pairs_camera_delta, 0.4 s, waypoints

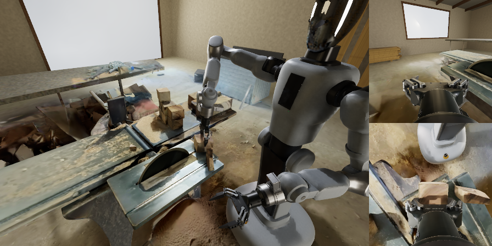R 115 112 1070, -3 86 51, 16 51 -84, 84. L 103 318 627, -95 31 -2, -18 -51 84, 102. Camera 720, 0 -85 -53

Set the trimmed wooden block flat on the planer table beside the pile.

R: position x=-6 y=-57 z=+8 rotation rx=-0.6 ry=+0.0 rz=+0.3 grip=-41
